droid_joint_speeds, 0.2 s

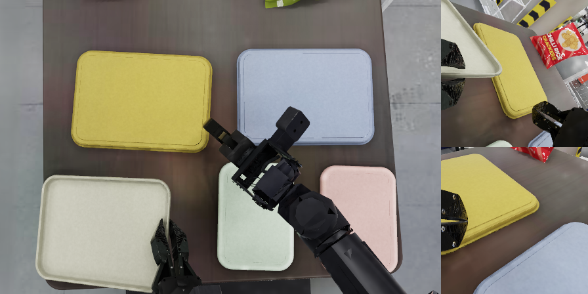R joints -10 -14 38 -74 -97 13 -24, 449 4 -108, 53 46 -72, -45 -57 -69, 2. L joints 32 13 -41 -99 -10 15 52, 242 96 -59, 86 19 -48, -7 -88 -48, 14. Camera 300 -8 851, 10 -1 -99, -4 -100 1

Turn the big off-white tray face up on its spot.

[-0.07, -0.08, 0.19, 0.00, -0.16, -0.15, 0.01, 0.98, -0.63, -0.25, -0.37, 1.39, 0.32, -0.73, 0.34, 1.00]
